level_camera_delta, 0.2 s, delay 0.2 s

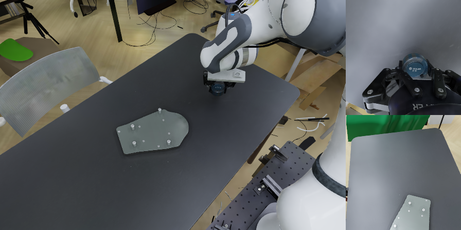R 195 730 671, 1 100 -1, -99 1 13, 61. Camera 781, 0 81 59, 100 0 0

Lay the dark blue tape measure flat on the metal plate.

R398454418500500501460
